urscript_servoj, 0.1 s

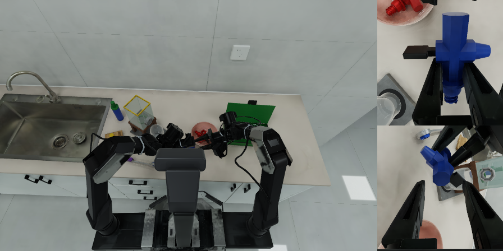R joints 21 109 -69 18 60 -123, 299 -67 172, -13 91 -39, 46 41 79, 37. L joints -51 108 -71 12 0 33, 288 -2 142, 29 -50 -81, -95 -23 -20, 20. Camera -95 -14 981, 52 -1 -85, 0 -100 1
servoj([0.3662, 1.8982, -1.2084, 0.3099, 1.0416, -2.1463]) # right
rq_move(166) # right
servoj([-0.8831, 1.8826, -1.2426, 0.2016, 0.0003, 0.5739]) # left
rq_move(207) # left

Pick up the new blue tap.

servoj([0.3972, 1.9021, -1.1820, 0.2450, 1.0155, -2.0848]) # right
rq_move(255) # left
